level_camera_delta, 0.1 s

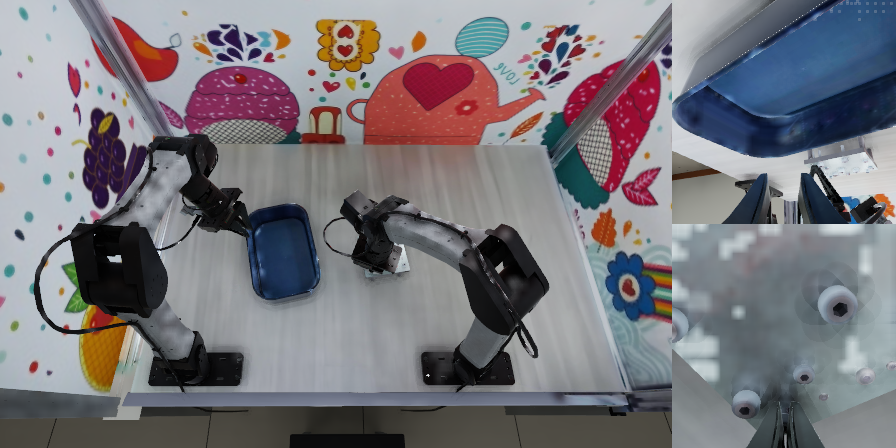R 97 848 316, -1 100 -5, 93 -1 -36, 6. L -198 748 368, 48 85 -20, 37 0 93, 16. Camera 901, 1 89 46, 100 -1 0

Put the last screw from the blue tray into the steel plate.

R502504504504501498494 L500500500500500500501
